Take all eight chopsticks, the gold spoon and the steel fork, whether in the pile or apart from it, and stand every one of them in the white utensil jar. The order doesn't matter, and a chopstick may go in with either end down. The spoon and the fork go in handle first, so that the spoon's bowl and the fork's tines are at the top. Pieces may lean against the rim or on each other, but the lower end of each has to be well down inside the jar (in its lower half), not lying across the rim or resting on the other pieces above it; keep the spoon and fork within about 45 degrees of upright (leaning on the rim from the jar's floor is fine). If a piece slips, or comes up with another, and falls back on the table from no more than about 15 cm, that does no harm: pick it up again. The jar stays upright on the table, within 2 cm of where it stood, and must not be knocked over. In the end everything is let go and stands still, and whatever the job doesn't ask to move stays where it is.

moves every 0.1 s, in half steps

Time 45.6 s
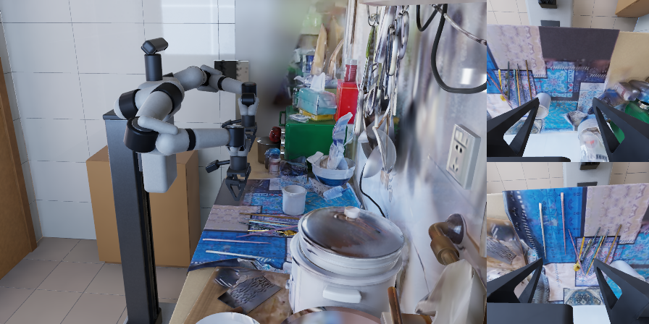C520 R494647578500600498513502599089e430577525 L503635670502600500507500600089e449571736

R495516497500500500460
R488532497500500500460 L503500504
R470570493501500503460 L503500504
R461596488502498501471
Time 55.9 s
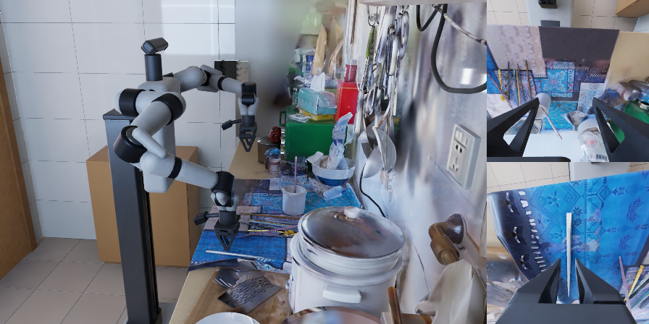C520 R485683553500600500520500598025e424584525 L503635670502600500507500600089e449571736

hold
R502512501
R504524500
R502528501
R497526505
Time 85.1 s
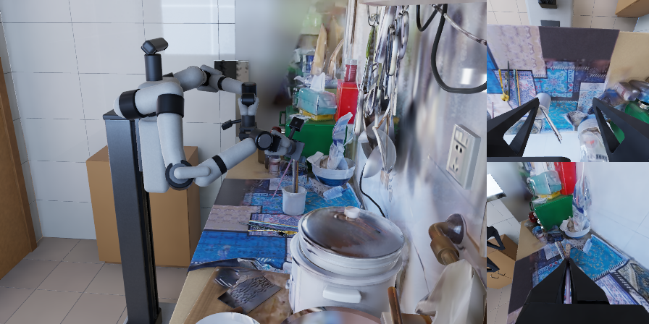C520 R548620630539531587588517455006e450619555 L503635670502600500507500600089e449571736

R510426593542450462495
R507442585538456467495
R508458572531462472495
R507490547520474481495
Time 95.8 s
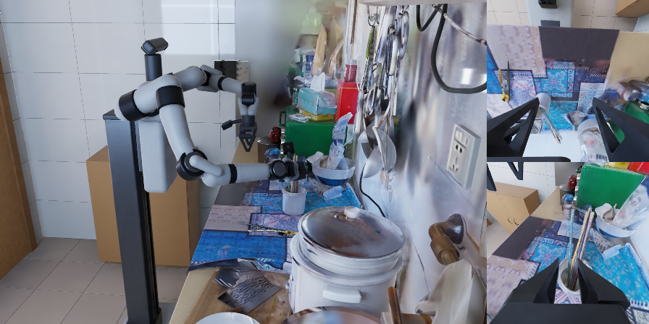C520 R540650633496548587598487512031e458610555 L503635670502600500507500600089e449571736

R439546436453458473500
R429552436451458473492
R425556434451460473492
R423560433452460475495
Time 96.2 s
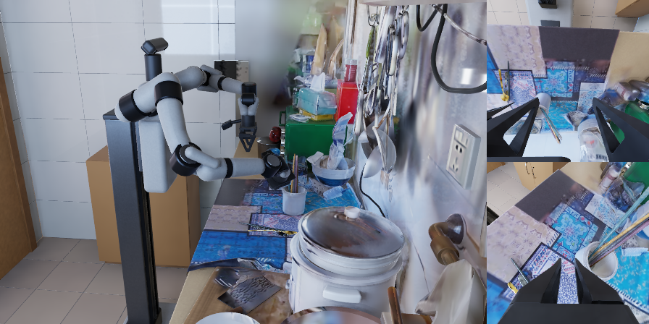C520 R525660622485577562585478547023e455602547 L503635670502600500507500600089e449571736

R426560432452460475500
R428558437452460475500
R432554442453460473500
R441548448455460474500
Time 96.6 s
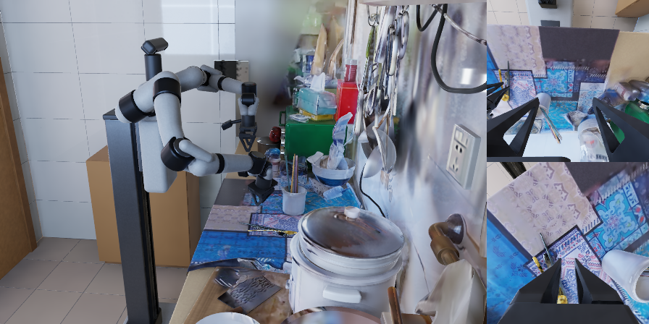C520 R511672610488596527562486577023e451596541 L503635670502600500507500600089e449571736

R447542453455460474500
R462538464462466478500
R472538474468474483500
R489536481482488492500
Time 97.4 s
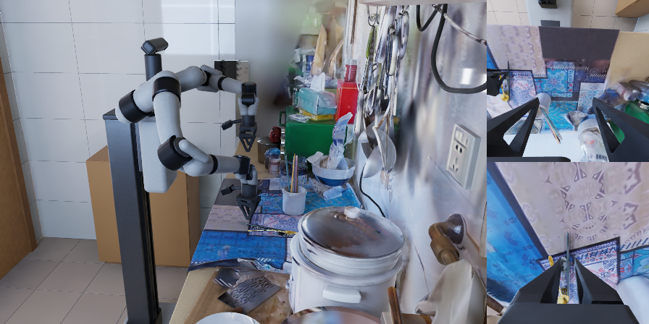C520 R503682604501600499540501591023e449596541 L503635670502600500507500600089e449571736

R498506499e494510499
R494508499
R491506500
R496504498
R498502499
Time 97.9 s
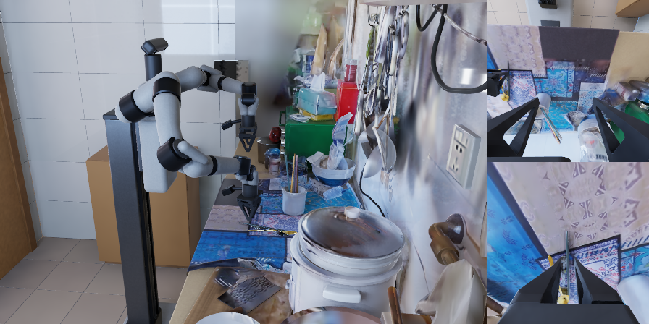C520 R504683604501600499541500591023e449596541 L503635670502600500507500600089e449571736

hold
hold
hold
R499514497
R499526497500498500500
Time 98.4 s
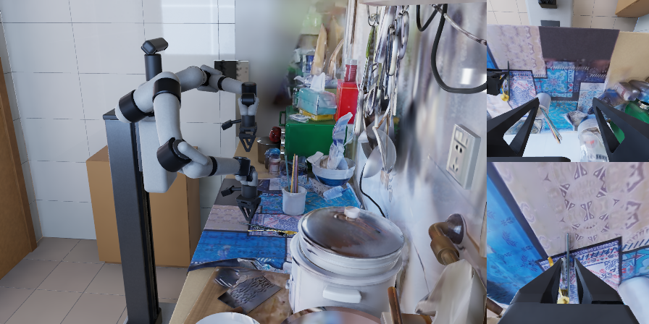C520 R503684603500600499541501591023e449597541 L503635670502600500507500600089e449571736

R501530498
R502526501
R503516504
R503512504
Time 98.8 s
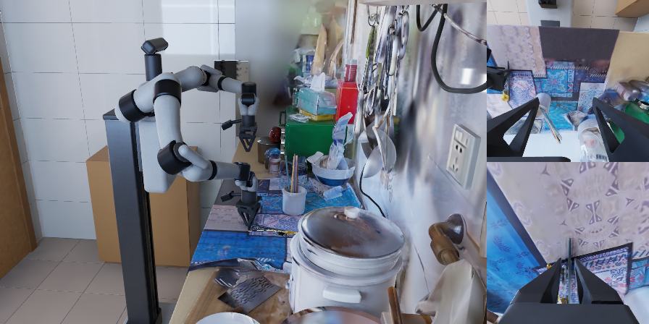C520 R503689603500600499540501592023e449599542 L503635670502600500507500600089e449571736

R504508502
R503506504
R504504502500500500477
R504504502500500500477
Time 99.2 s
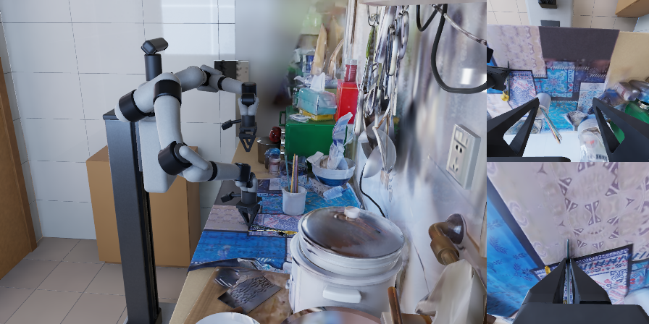C520 R503690604500600499540501592006e449600542 L503635670502600500507500600089e449571736

R503502499500500500492
hold
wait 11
R502500510
R504496524
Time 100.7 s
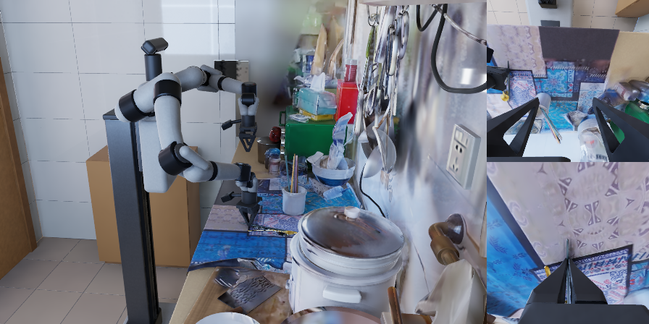C520 R503690605500600499540501592003e449600543 L503635670502600500507500600089e449571736

R505482522
R504470511
R513440510509508504497
R525412516516516508497
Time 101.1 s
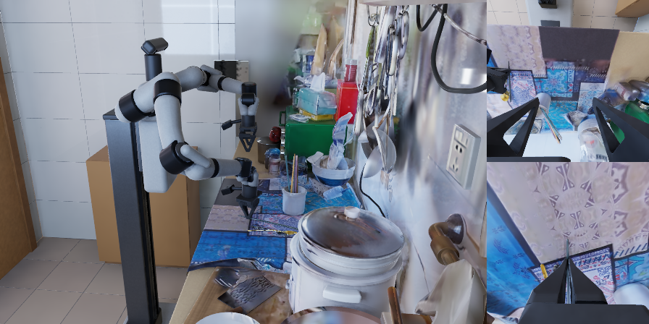C520 R503683609496600504542498591003e450599543 L503635670502600500507500600089e449571736

R547388527525526512497
R555380534532532517497
R555382539535534519497
R552384544536534521497
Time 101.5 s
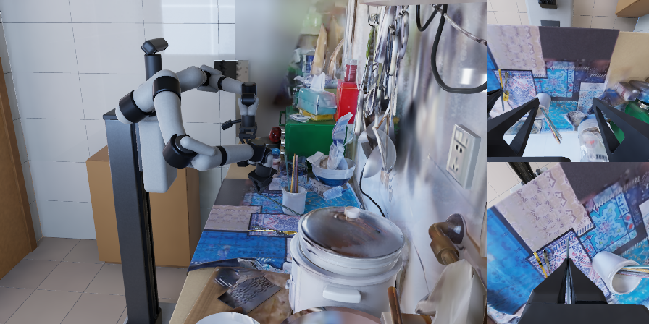C520 R513659616486594530563485576003e453594542 L503635670502600500507500600089e449571736

R554386550538536522497
R559390549540538523497
R559392552542540524497
R560394555543540527497
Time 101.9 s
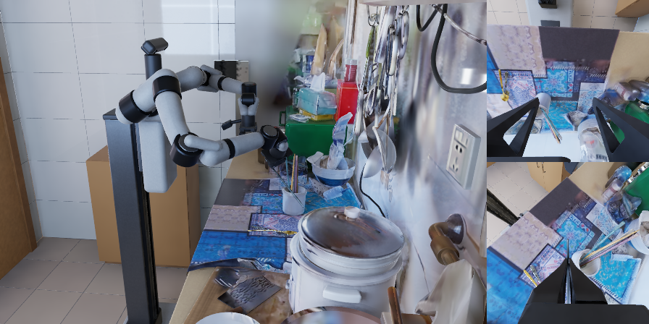C520 R524639625484581557582479553003e457594544 L503635670502600500507500600089e449571736

R562400560547542527497
R567406560549544527497
R564420561549542527497
R562436560548542529497
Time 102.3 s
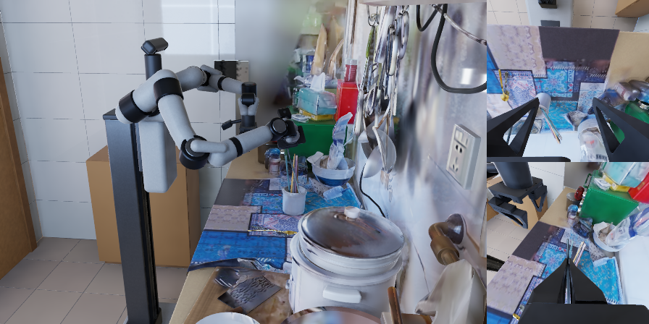C520 R540618638495550586598486514003e462600551 L503635670502600500507500600089e449571736

R552454553541536526497
R545468545535530521497
R532498526525522514497
R519524511515514509497
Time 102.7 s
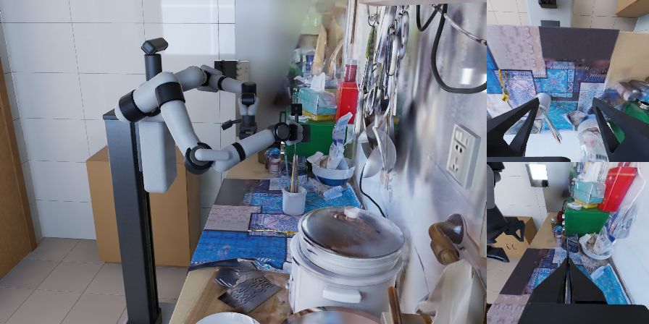C520 R548614646507531595600498494003e463607558 L503635670502600500507500600089e449571736

R507562494508506506497
R502582486
R499586484
R496574489
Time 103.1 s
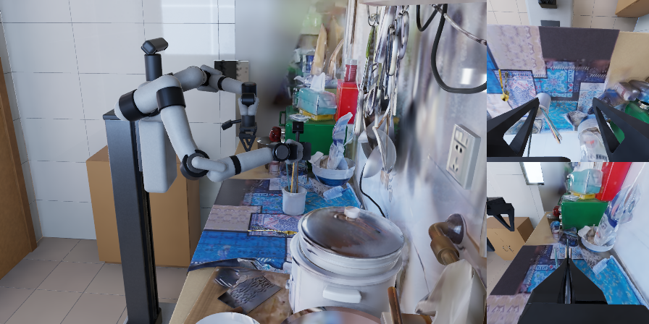C520 R549628643509529595600500490003e461612560 L503635670502600500507500600089e449571736

R495544496
R496524498
R498508499
R499502502
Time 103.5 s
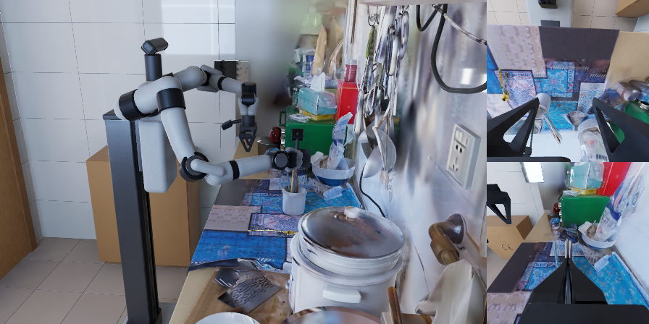C520 R549634642509528595600500490003e459614561 L503635670502600500507500600089e449571736

hold
hold
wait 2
R500500500500500500523
R500500500500500500523
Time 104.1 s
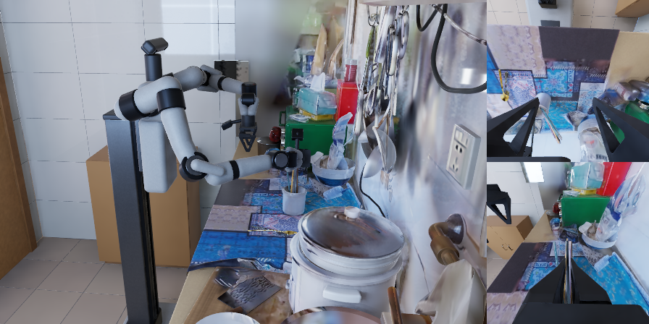C520 R549634642509528595600500491016e460614561 L503635670502600500507500600089e449571736

R498504490492494494517
R496508480485488491500
R495522454468476478500
R492532432455464468500
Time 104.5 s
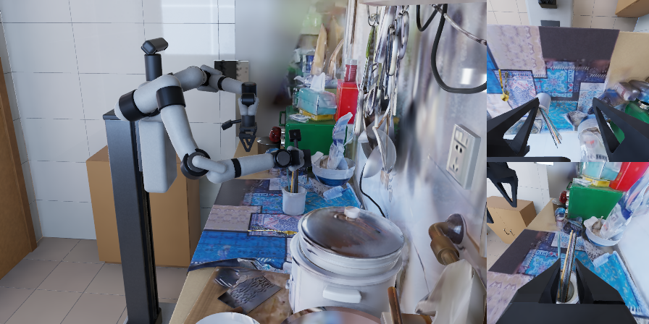C520 R547638637500542591599488506024e461611559 L503635670502600500507500600089e449571736

R492548413450460465500
R491556405448458465500
R488566399445458466528
R486566398445458466528
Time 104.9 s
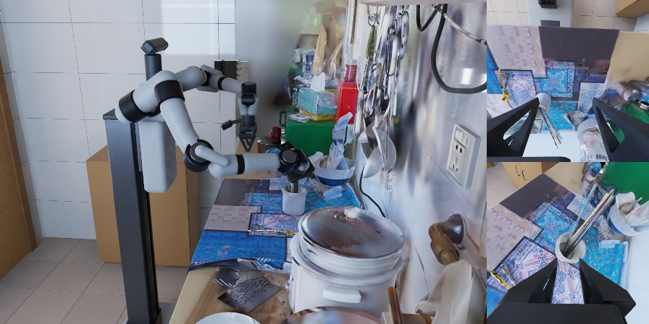C520 R544650618491574566586472544044e464603556 L503635670502600500507500600089e449571736

R488568399448458465515
R488570397448458465500
R489570402448458465500e496476480
R490564407448458465500e490482478
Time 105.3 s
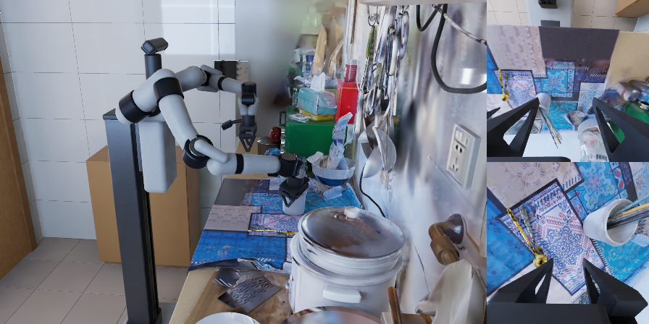C520 R541666598497595530558477578051e463599553 L503635670502600500507500600089e449571736

R495556416449458463500
R495548427451458464500
R491546454461462471500
R489548466467468476500
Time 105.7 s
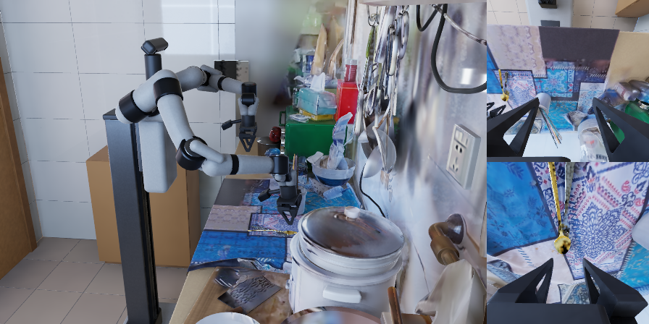C520 R541676584517598498530497595051e460599549 L503635670502600500507500600089e449571736

R495538482482484487500
R496532498
R501516503
R502504505
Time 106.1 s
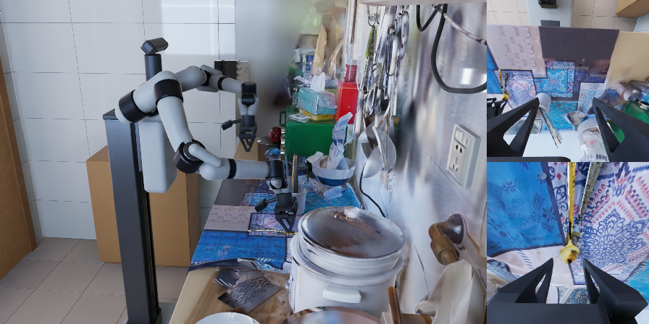C520 R540682583520598493525502597051e459601549 L503635670502600500507500600089e449571736

R502498505
R503498504
R503498504
R503498504
hold
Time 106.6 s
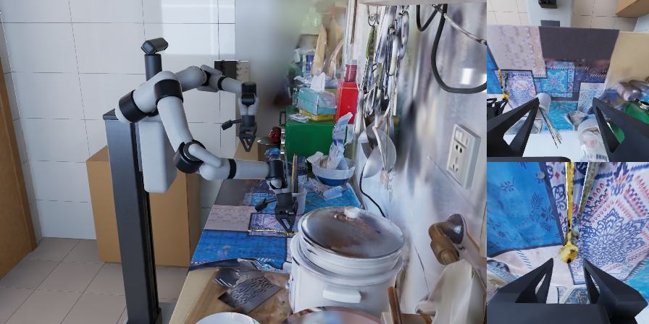C520 R540682583520598494525501597051e459601549 L503635670502600500507500600089e449571736

hold
R502512501
R504524500502498501500
R501532498
R496528498
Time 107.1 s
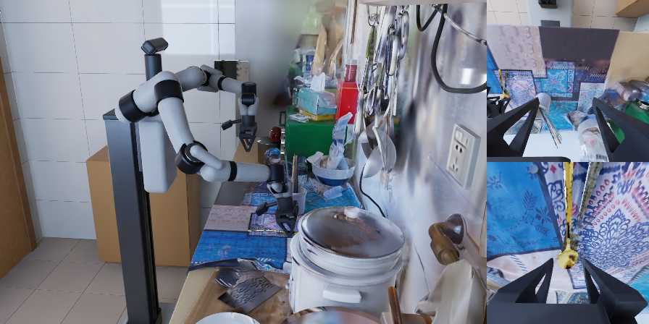C520 R541686583521598495524500597052e459603551 L503635670502600500507500600089e449571736

R497518501
R500512500
R501508498
R499506497
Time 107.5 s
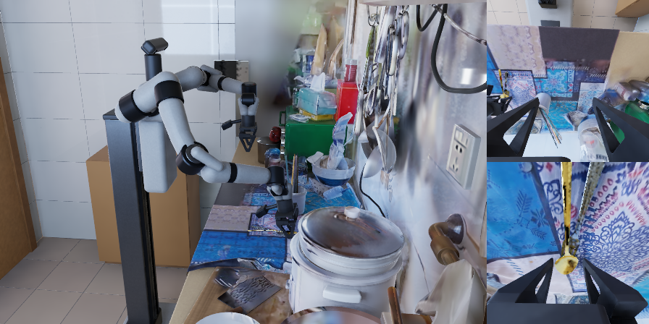C520 R541688584521598495524500597052e460604552 L503635670502600500507500600089e449571736

R498504499499500502460
R497504496499500502460
R499502497499500502463
R500502496497500501465
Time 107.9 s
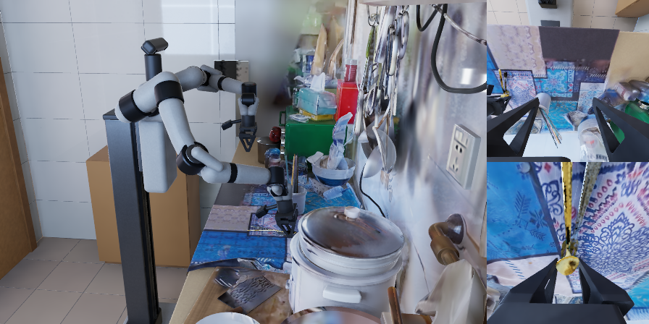C520 R541689584520598495524500597035e460604553 L503635670502600500507500600089e449571736

R497502496498500499465
R499502497500500500465
hold
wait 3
R499486497
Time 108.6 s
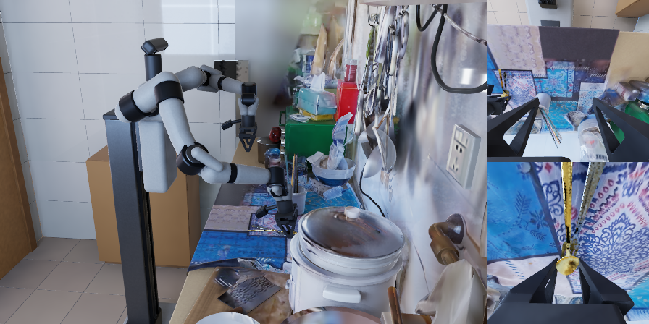C520 R540689584520598495524500597035e459604552 L503635670502600500507500600089e449571736

R500470500
R504434515501492489490
R509404533504486478490
R516380551506478463490
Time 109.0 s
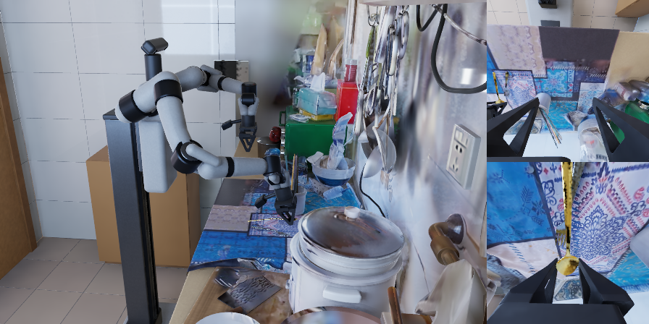C520 R542674589531595499517495598035e456600546 L503635670502600500507500600089e449571736

R512378559506474454490
R509380570509468449490
R511382576509468447490
R507394583510466445490
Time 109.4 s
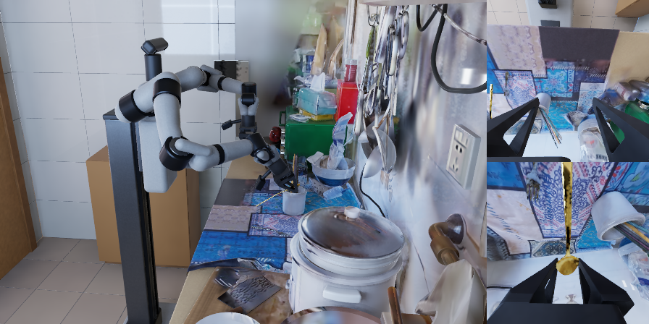C520 R546648603563576514492489599035e450596539 L503635670502600500507500600089e449571736

R506396591511462443490
R505404597512460442490
R507408598514460438490
R503428601515460439490
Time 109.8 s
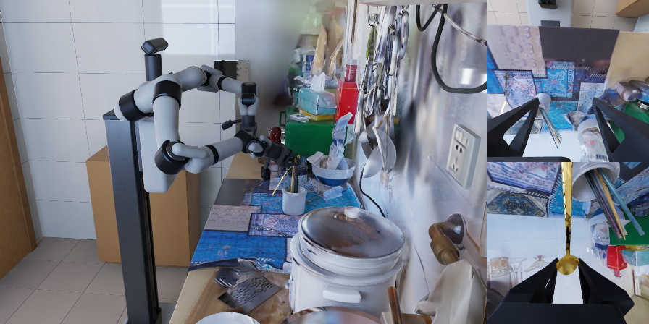C520 R549631619582546535464493593035e447598539 L503635670502600500507500600089e449571736

R503438607515460439490
R505460593513466449490
R511468571506470454490
R519466540503480461490
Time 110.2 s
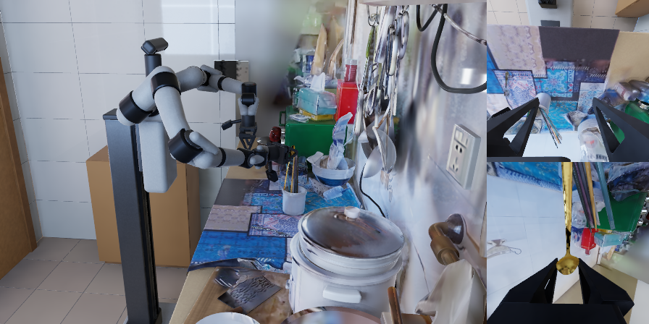C520 R548626638580510560440503580035e457591546 L503635670502600500507500600089e449571736

R518478528504488473490
R499526517503492488490
R488566507
R488576497
